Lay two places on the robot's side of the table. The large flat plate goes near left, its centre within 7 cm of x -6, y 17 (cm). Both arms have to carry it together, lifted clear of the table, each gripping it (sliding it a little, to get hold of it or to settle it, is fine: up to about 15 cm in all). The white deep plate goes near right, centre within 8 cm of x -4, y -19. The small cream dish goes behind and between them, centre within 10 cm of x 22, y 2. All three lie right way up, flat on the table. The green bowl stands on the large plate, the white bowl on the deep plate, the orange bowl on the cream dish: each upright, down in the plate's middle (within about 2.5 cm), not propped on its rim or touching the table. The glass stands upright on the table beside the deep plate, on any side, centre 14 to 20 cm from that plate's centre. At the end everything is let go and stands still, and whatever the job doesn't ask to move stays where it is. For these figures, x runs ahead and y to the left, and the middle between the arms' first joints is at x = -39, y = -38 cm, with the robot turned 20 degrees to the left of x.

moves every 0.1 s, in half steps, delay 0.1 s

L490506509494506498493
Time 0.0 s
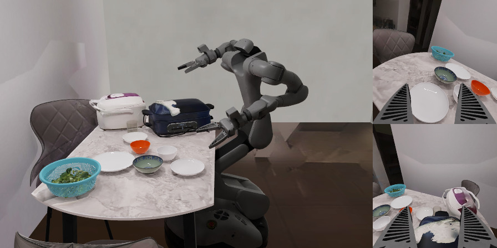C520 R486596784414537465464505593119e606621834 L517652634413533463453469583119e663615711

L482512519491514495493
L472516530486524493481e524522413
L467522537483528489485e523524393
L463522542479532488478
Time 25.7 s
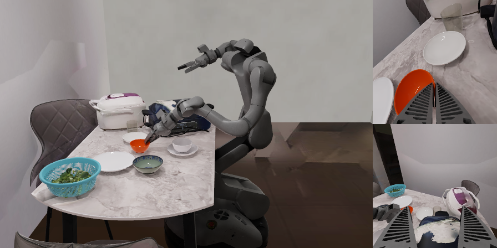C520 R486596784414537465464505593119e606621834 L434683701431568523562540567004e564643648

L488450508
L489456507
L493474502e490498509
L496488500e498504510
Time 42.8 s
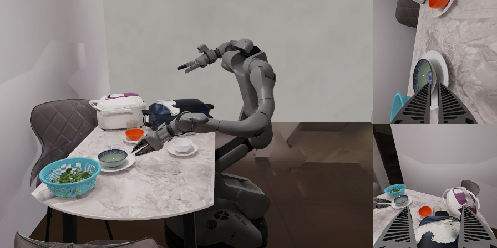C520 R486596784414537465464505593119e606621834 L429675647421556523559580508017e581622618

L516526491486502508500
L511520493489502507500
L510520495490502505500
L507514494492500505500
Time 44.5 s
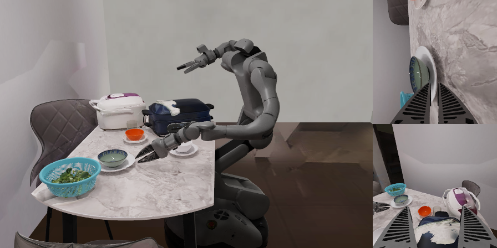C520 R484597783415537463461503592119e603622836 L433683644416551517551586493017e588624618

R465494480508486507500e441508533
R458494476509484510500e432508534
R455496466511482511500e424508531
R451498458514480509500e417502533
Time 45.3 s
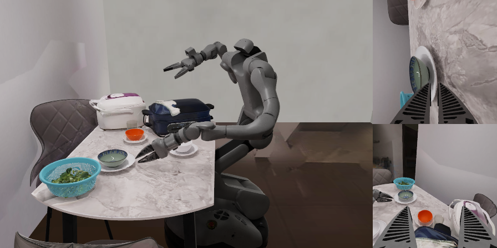C520 R466600770422537450441483579119e574623847 L433683644416551517551586493017e588624618

R448522427526478512500e407484514
R454528423527478512500e411480509
R460534425529478513500e417476505
R466540425529478513500e422474503
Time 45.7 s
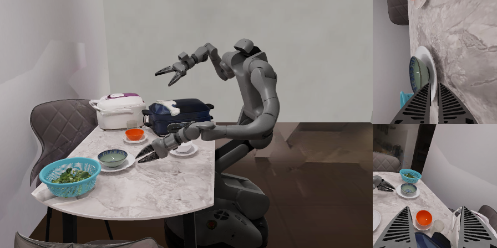C520 R455607756427542446433465565119e557620850 L433683644416551517551586493017e588624618

R470544431530480511500e427470501
R474546437532482512500e432466500
R475546446531482514500e439466498
R481546454529484513500e452470497
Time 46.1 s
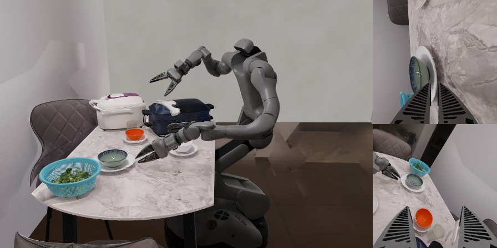C520 R450618743430548446428448546119e543615850 L433683644416551517551586493017e588624618

R488544459526486512500e458470497
R486536469525488514500e465472497
R489532477521488512500e471476498
R492526482516490508500e479480499
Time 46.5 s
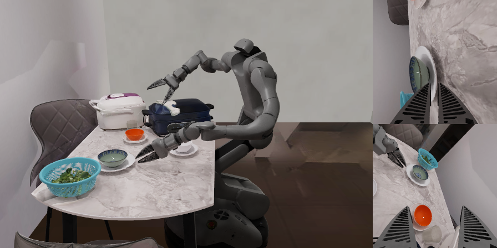C520 R447628736431552449430435529119e535610849 L433683644416551517551586493017e588624618

R498526489513494505500e482484497
R498512493507496503500e486490497
R496498499e494494500
hold
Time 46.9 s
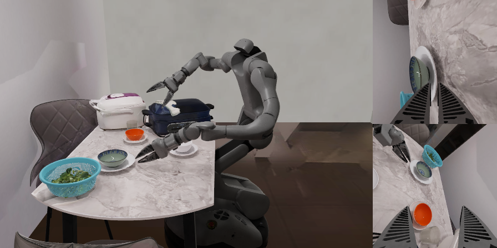C520 R446632734432554450431431521119e533607849 L433683644416551517551586493017e588624618

hold
hold
hold
R496498499e498498499
R491496497497500501500e496502499
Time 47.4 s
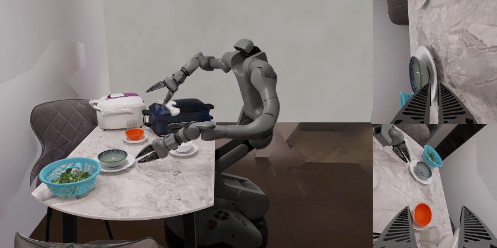C520 R446632734432554450431431521119e533607849 L433683644416551517551586493017e588624618

R481494493495502502500e497508497
R471490491493502502500e494514493
R460480487488502504500e493518491
R449474483485502505500e493522489
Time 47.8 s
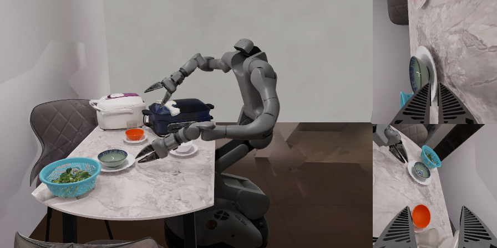C520 R442631733431552449431431523119e532609848 L433683644416551517551586493017e588624618

R445478482486502503500e488524487
R437470481485502507500e485526484
R431468479484500509500e485528482
R429472473483500506500e481528478
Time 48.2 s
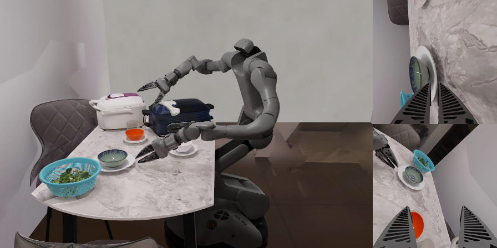C520 R432629729430545445433432530119e530614845 L433683644416551517551586493017e588624618

R428474469483498506500e476530474
R425468466485498511500e473528471
R428476458485496511500e470528467
R431476451487494512500e464524465
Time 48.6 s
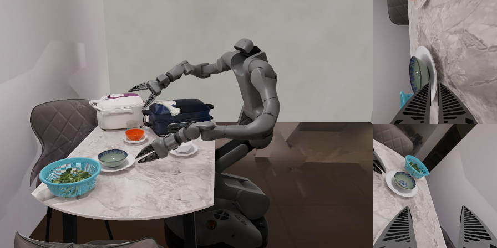C520 R419629723429537440435433536119e526619840 L433683644416551517551586493017e588624618

R437478445489492513500e461522462
R443480436493490514500e457518460
R450486428494486515500e454514457
R459488421498484516500e452508457
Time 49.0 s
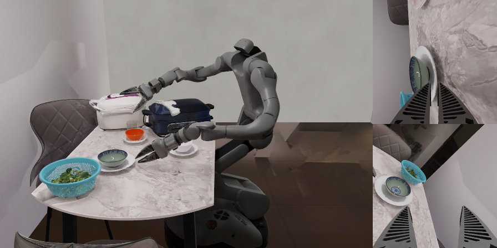C520 R408630711431529433437430535119e519624833 L433683644416551517551586493017e588624618

R469494416500482517500e450502456
R480496411504480518500e450496456
R486502412508478520500e450492458
R495506411510476519500e450486458
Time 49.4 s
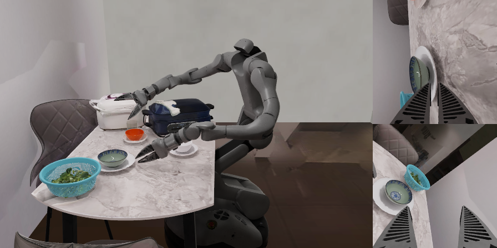C520 R405636695438525425440423523119e511624825 L433683644416551517551586493017e588624618

R504512416512474519500e449480460
R510518423516474521500e452474463
R511524431518474522500e453470465
R513526443520474520500e455468466
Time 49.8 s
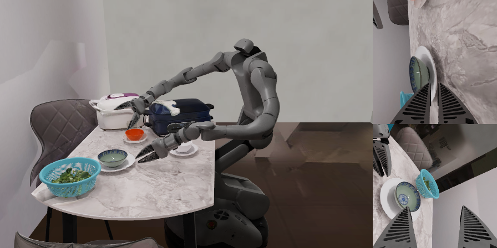C520 R408646679450528418447415503119e502621818 L433683644416551517551586493017e588624618

R512528456522476521500e460464470
R510534467522476521500e463462473
R508534479523476519500e464462476
R501530492523478517500e469460480
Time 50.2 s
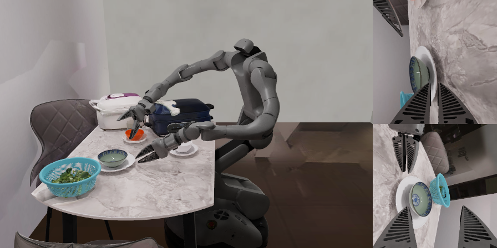C520 R412658672461537416459411480119e495615813 L433683644416551517551586493017e588624618

R499532502522482517500e472462483
R497530509520484516500e477464487
R493522514519486513500e481468489
R490514515517488511500e483472489
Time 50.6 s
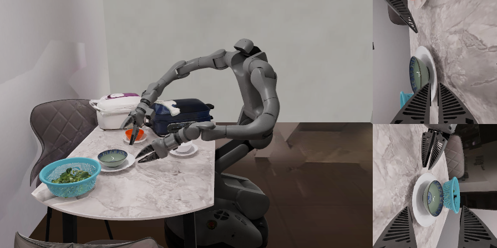C520 R413668674468547418472413461119e490609811 L433683644416551517551586493017e588624618

R493514514514490509500e486476491
R494508511510492508500e489482494
R494498504505496504500e493488495
R496494499e497494497
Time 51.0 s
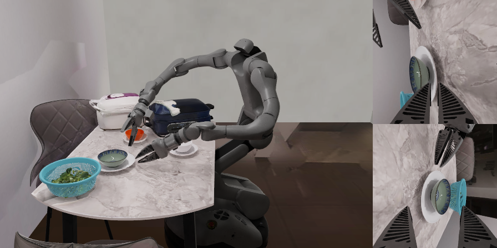C520 R412672678470553421479415451119e488605809 L433683644416551517551586493017e588624618

R499496497
R499496497
R500496496
R501496496
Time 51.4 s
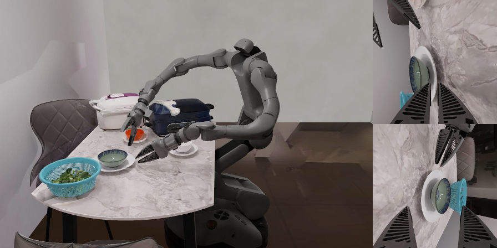C520 R412672678470553421479416451119e488605809 L433683644416551517551586493017e588624618

hold
hold
hold
hold
R498510499500500500460 L497504503
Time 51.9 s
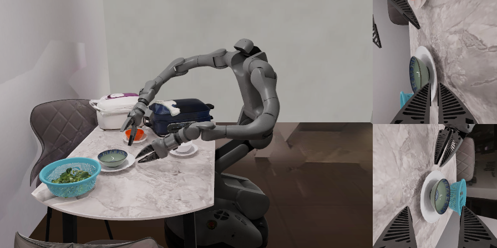C520 R412672678470553421479415451119e488605809 L433683644416551517551586493017e588624618

R496520499499500502460 L492506504
R501530498500500500460 L488506504
R506540500501498498460 L484504503
R504536500500498500463 L486502503
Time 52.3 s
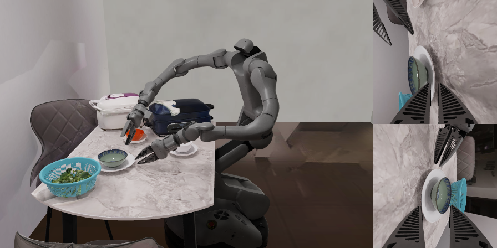C520 R411674677469553421480415451055e488606808 L432685645416551516551586493017e587625618

R504536500502500501487 L486500503
R507538498 L485502505
R503536499 L485502505
R499536497 L483502504
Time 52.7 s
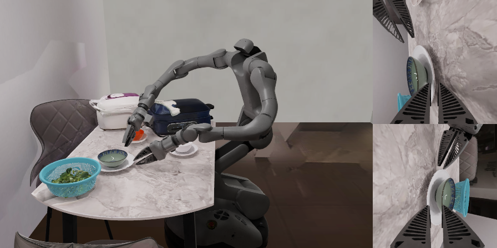C520 R411680677470553421480415451028e488608806 L430687645416551516551586493017e585626619

R500536494 L483502504
R503536491 L486502503
R503532486501498498493 L486502503
R501528481501498498493 L483502504
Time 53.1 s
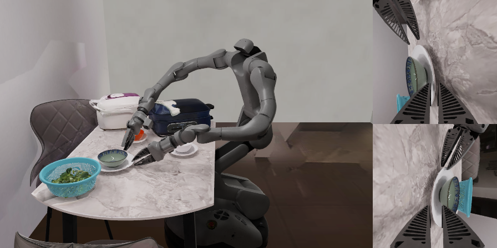C520 R410685676469553421480415451027e488611802 L428688645416551516551586493017e582626620

R501524479 L485502505
R502522477500498500496 L486500503
R502522477 L486502503
R503522482 L486500503
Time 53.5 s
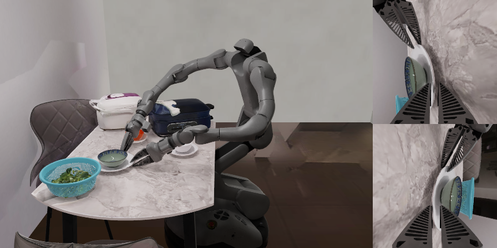C520 R408688672469553421480415451018e488613796 L426690646416551516551586493017e580627621

R503520482 L488500504
R502518484 L488500504
R505514487 L490500503
R505512493 L492498504
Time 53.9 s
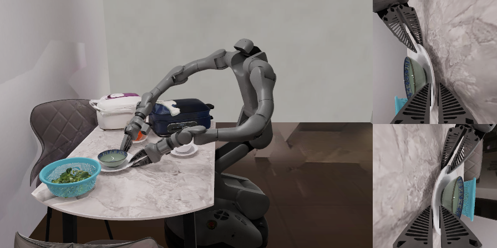C520 R407690669469553421480415451016e488614791 L424691646416551516551586493017e578627621

R506510496 L495496502
R507508498501500498484 L497496503500500500483
R506506500501500498484 L497496503500500500483
R504504500
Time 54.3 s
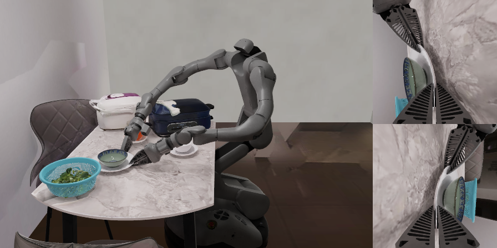C520 R408691668470553421480416450005e488615790 L423691646416551516551586493004e578627622

R503502499
hold
R505494498 L500492500
R506486496 L503486499
R507476492 L506476496
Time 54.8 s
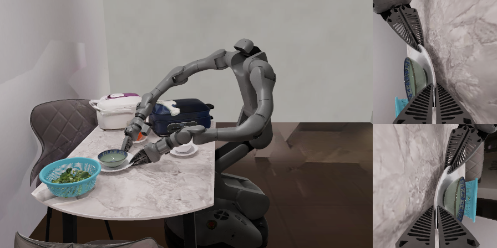C520 R408692668470554421480416450004e488615791 L424690646416552516551585493005e578627621

R508466490 L505466493
R503466491 L501466496
R503468493 L501470496
R505468493 L501470496
